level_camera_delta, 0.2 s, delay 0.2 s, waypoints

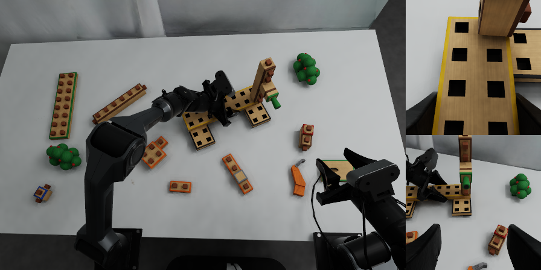R 235 609 178, -32 44 84, 94 4 33, 60. L 27 835 439, 64 72 27, 39 0 -92, 63. Camera 869, -7 93 37, 100 8 0

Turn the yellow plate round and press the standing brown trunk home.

R500500500500500500501 L502497501501502499459
